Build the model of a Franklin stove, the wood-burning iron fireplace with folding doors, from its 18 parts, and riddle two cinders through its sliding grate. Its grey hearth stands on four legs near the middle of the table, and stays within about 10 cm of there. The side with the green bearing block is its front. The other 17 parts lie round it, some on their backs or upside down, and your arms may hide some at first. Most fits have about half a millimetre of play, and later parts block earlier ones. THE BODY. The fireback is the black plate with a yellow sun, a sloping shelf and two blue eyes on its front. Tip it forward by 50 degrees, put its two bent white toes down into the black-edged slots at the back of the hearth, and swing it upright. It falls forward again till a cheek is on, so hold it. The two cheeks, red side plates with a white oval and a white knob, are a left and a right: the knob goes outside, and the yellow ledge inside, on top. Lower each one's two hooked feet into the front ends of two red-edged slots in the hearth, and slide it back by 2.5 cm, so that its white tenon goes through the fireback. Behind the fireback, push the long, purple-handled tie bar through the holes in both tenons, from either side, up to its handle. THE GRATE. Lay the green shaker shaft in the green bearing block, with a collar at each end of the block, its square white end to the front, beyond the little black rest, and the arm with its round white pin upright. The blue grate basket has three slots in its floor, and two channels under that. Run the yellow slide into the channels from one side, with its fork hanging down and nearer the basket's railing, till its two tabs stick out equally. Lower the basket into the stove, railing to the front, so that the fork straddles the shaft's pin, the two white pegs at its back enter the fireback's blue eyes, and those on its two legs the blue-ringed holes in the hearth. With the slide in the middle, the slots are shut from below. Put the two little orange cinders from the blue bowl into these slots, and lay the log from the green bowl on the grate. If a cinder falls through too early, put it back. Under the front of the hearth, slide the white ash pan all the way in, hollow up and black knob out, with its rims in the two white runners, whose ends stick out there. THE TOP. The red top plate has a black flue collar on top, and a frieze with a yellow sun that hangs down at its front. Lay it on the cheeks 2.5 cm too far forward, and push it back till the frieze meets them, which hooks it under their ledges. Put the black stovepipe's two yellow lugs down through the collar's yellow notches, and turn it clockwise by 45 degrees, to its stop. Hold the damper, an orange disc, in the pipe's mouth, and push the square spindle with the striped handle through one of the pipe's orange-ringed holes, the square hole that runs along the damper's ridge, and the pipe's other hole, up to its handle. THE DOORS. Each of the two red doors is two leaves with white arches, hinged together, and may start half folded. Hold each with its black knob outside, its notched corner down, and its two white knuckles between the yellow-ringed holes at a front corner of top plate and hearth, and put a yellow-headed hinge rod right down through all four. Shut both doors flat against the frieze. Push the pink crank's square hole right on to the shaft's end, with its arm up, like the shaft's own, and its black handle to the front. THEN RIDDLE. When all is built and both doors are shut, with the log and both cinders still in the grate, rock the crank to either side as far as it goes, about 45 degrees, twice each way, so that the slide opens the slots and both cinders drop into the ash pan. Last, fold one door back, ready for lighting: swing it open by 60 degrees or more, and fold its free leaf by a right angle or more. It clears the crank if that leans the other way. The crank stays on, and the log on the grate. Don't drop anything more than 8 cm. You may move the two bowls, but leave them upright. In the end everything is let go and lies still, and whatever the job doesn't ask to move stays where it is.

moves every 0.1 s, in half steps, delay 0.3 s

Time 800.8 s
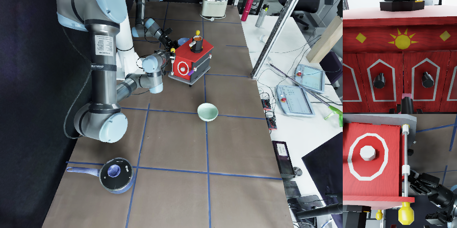C555 R497682500532539586406500535039 L513723546569547445437504423028

hold
hold
hold
hold
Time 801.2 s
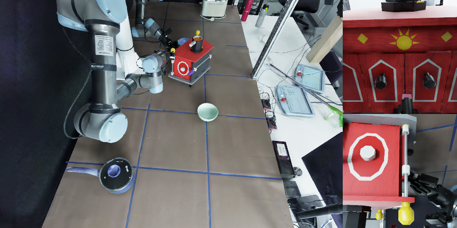C555 R497682500532539586406500535039 L514723546570547446437504422021

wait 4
L498500498498504500500
L496500496494506500500
L489504489500506496500
L485508483507504491500
L480510476513502487500
L478510474515500487500
L476514474517500485500
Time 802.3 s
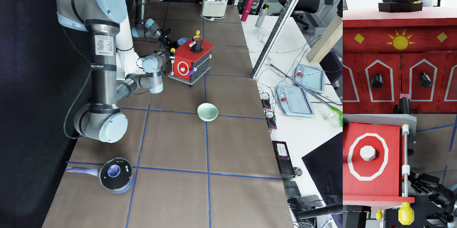C555 R497682500532539586406500535039 L512723545569546444436503423021

L476518474517500485500
L478518478517500487500
L480518480515500487500
L485516483513500489500
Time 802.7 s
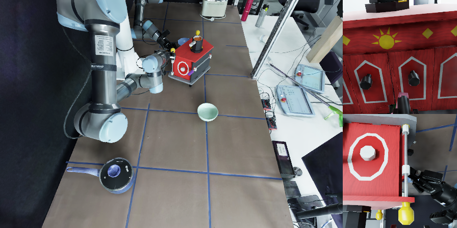C555 R497682500532539586406500535039 L510724543571545446436510424021

L489514487511500491500
L491512491509500493500
L493512493508500495500
L496510494508498495500
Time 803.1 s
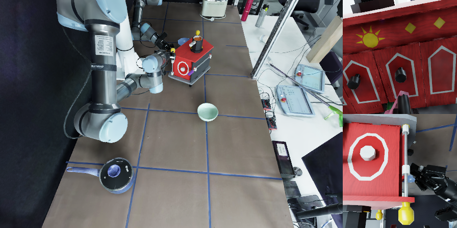C555 R497682500532539586406500535039 L507726540573544449436519425021

L496510494506498496500
L496510496506498496500
L496510496506500496500
L496510496506500496500
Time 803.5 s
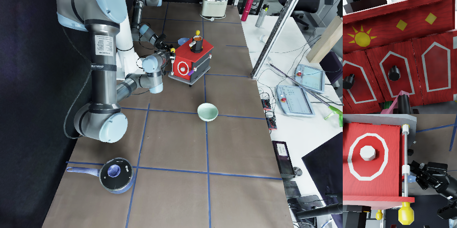C555 R497682500532539586406500535039 L507727539574544450437522426021

L496510496506500496500
L496508496
L498506498
L504496506496500502500
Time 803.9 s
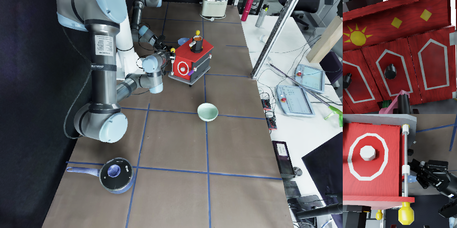C555 R497682500532539586406500535039 L506728538575544451437525426021

L511486513491500507500
L516478519485500511500
L520474520485500513500
L522474524483498515500
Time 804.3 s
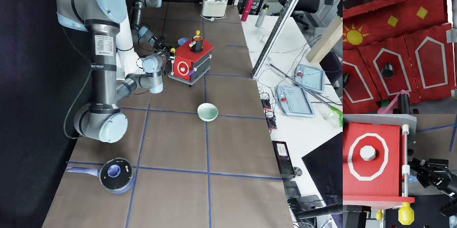C555 R497682500532539586406500535039 L506729538575544451437526427021

L524476528481498516500
L529476532481498518500
L529478532481500516500
L531482534479500518500
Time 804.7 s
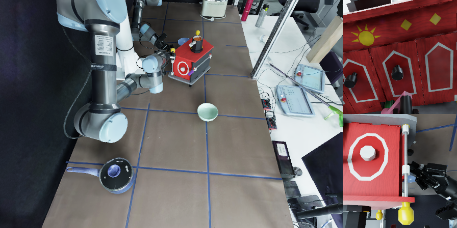C555 R497682500532539586406500535039 L507727539573545449436520426021

L531486536479500518500
L533490537479500518500
L531492538479500518500
L531498536481500516500
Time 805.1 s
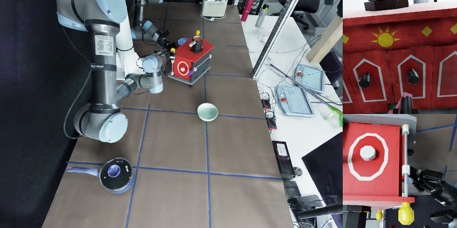C555 R497682500532539586406500535039 L510724543570546445435508424021

L529500534481500516500
L527504530483498513500
L524508528485498513500
L522510526487498511500
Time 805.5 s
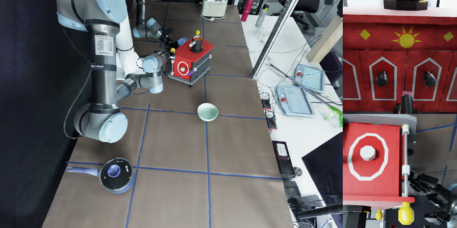C555 R497682500532539586406500535039 L514723547567546441435497424021

L520510524487500511500
L518510523489500511500
L518510521491500509500
L516510519491500509500
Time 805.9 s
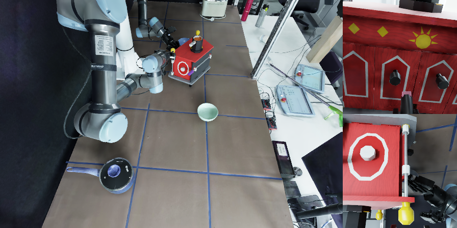C555 R497682500532539586406500535039 L516724550565545439436489424021

L513510517493500507500
L511508513493500507500
L511508513494498504500
L509508511494498504500
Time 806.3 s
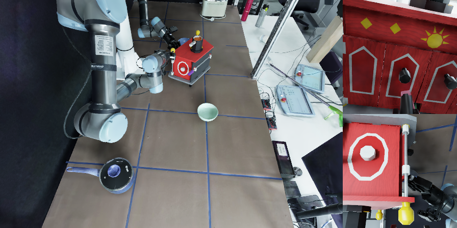C555 R497682500532539586406500535039 L518725552562545436436482425021

L509508511494498504500
L509508509496500504500
L509508509496500504500
L509506509
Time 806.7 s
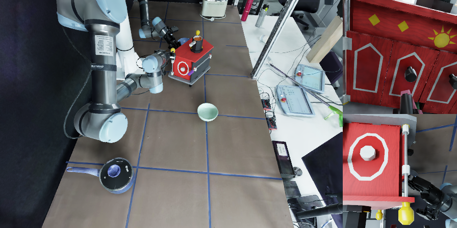C555 R497682500532539586406500535039 L519726553561545435437479426021

L507506509496500504500
L507506507
L507506507
L507506507496498502500
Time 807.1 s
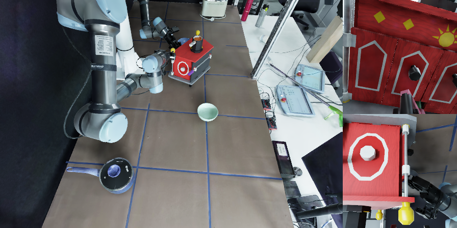C555 R497682500532539586406500535039 L520727554561544434437477426021

L507506507496498502500
L507506507
L507506507496500504500
L506506505
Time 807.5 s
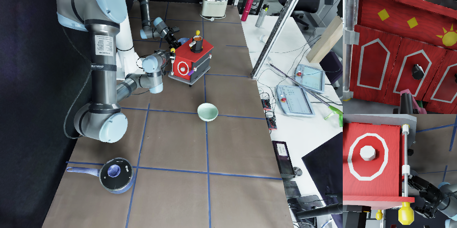C555 R497682500532539586406500535039 L520728555560544434437475426021

L506506505496500504500
L504504506
L504502504
L504500504
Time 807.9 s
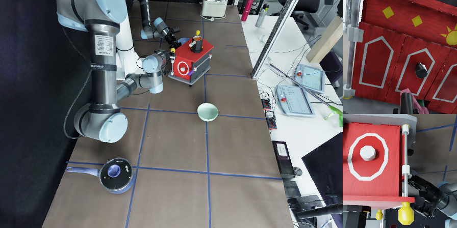C555 R497682500532539586406500535039 L521729555560544433437473427021

L504500504
L504500504
L502500502
L502500502
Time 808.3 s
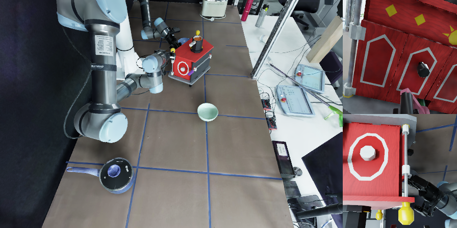C555 R497682500532539586406500535039 L521729555559544433438472427021

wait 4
L494492495506500496500
L489482487511500491500
L482474481515500487500
L480474480515500487500
L476474476517500485500
L474476472517500485500
L471476468519500482500
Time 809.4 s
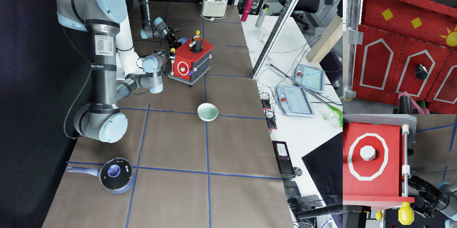C555 R497682500532539586406500535039 L521728555561545434437476426021

L471478466519500484500
L469482464519500482500
L469486462521502482500
L467490461521502482500
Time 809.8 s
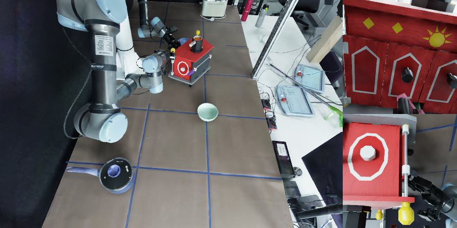C555 R497682500532539586406500535039 L518725552564545438436486424021

L467492461519502484500
L467498461519500484500
L467504461519500482500
L467508461521500482500
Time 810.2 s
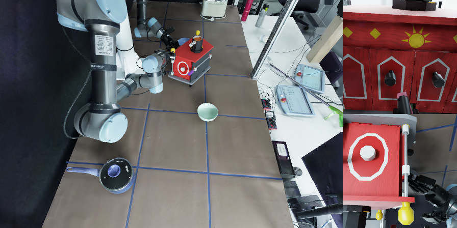C555 R497682500532539586406500535039 L515724548567546442436497424021

L469512464521500482500
L471516466521500484500
L471518468519500484500
L476516474515500487500
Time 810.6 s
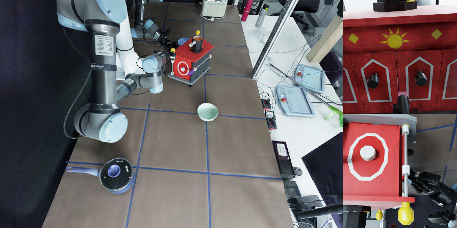C555 R497682500532539586406500535039 L511724544570545445436508424021

L480516480513500489500
L485512483509500491500
L487512487507500493500
L489510489508500495500
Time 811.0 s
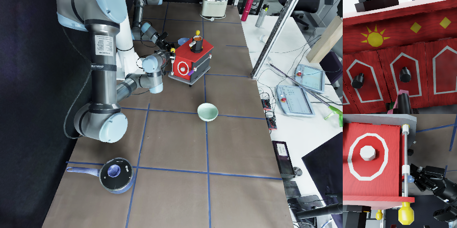C555 R497682500532539586406500535039 L508726541573545449437518425021

L489510489506502496500
L491508491506502496500
L491508491506502496500
L491508491506500496500
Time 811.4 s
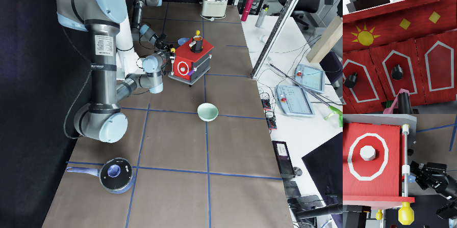C555 R497682500532539586406500535039 L507727539575544451437523425021

L491508491506500496500
L493506493
L494506495
L500494502496500502500
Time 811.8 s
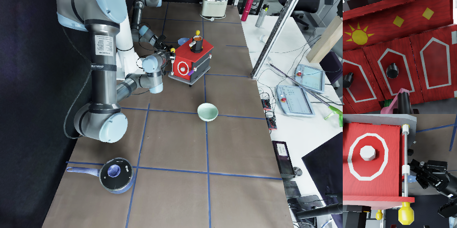C555 R497682500532539586406500535039 L506728539575544451437526426021

L507486507491500509500
L511476515485500513500
L515472517483500513500
L520472520481500514500
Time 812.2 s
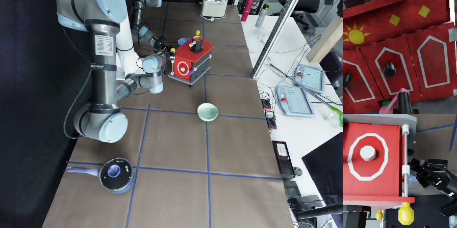C555 R497682500532539586406500535039 L506729538576544452438527427021

L522474524481500516500
L524476526479500516500
L524478528479500516500
L527482530479500518500
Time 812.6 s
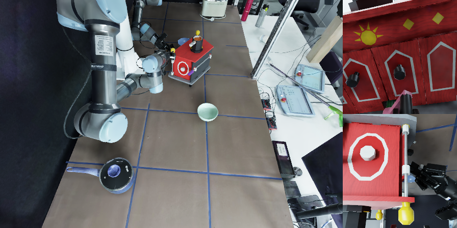C555 R497682500532539586406500535039 L508726540573545449437519425021

L527486532479500518500
L529490534477500518500
L529492532479500518500
L527498530479500516500
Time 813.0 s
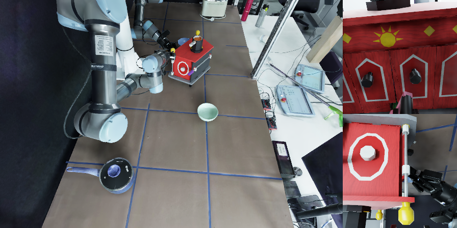C555 R497682500532539586406500535039 L511724544570546446436508424021

L524500528481500516500
L522504526483500513500
L522508524485500513500
L520510522485500511500
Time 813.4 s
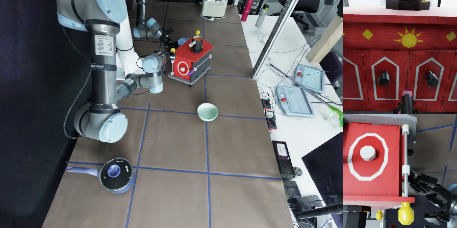C555 R497682500532539586406500535039 L514723548567546442436497424021

L518508521487500511500
L515510517489500509500
L513510515489500509500
L511510513491500509500
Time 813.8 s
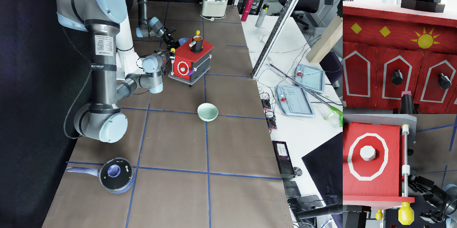C555 R497682500532539586406500535039 L517724551565546439436488424021

L511510511491500507500
L509508509493500507500
L507508509494500504500
L507508507494500504500
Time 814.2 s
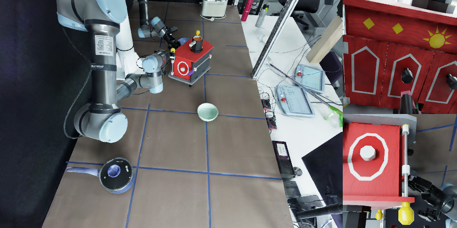C555 R497682500532539586406500535039 L519725553563545437437483425021

L505506508494500504500
L504506506494500504500
L504506506494500504500
L504506504
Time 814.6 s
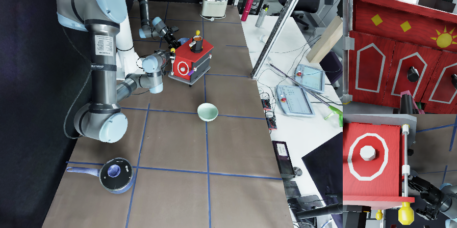C555 R497682500532539586406500535039 L520726554562545435437479425021

L504506504
L504506504496500502500
L502506504
L502504502
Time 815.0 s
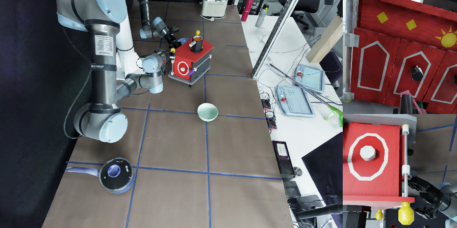C555 R497682500532539586406500535039 L520727555561545435437476426021

L502504502496500502500
L502504502
L502504502496500504500
L502504502
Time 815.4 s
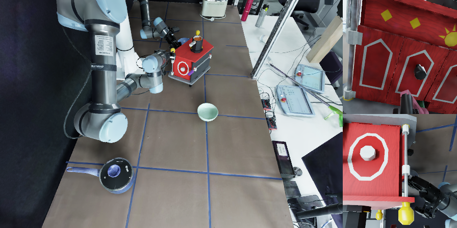C555 R497682500532539586406500535039 L521728555561544434438475426021

L502504502
L502506502496500502500
L502504502
hold
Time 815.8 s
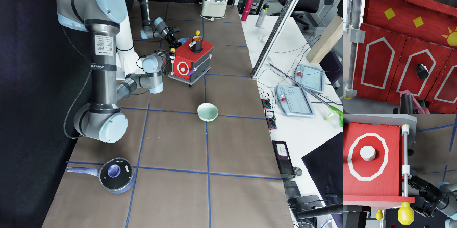C555 R497682500532539586406500535039 L521728556560544434438473426021

hold
hold
hold
hold
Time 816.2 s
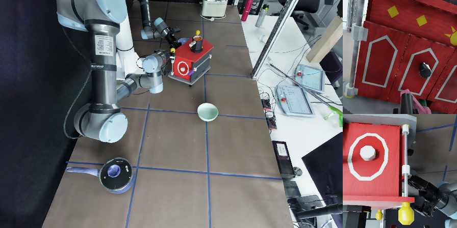C555 R497682500532539586406500535039 L521729556560544433438472426021

hold
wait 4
L500500500500500500517
L500500500500500500517
L500500500500500500517
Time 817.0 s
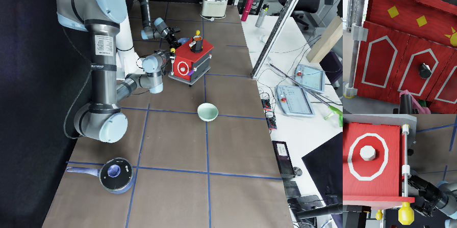C555 R497682500532539586406500535039 L521729556560544433438472427021

L500500500500500500517
L500500500500500500505
hold
hold
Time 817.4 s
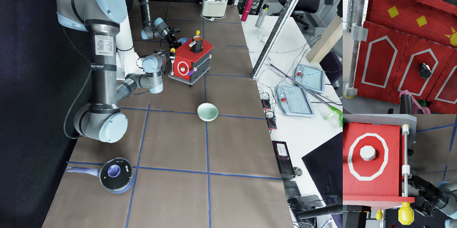C555 R497682500532539586406500535039 L521729556560544433438472427036

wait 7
L495496506
L489492513
L482488520
L476484526
L472482530
L471480533
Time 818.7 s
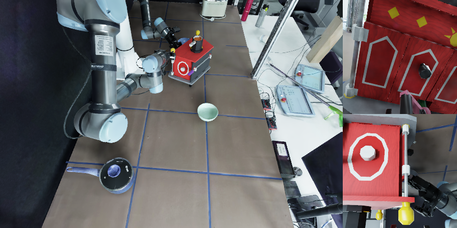C555 R497682500532539586406500535039 L521728556560544433438472427039

L469480533
L470480531
L470478525502502500500
L471474518504502500500
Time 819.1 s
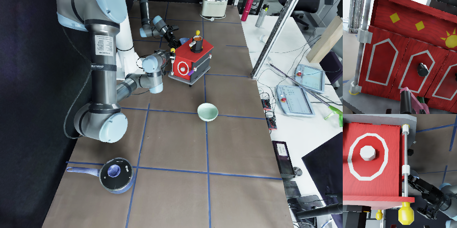C555 R497682500532539586406500535039 L518726560560544433438472427039

L472470506
L475468494504500502500
L477466484
L478464478
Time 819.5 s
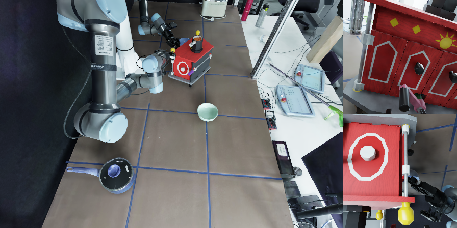C555 R497682500532539586406500535039 L515724563560544433438472427039

L480464476
L482466475
L482468475502498502500
L482468471
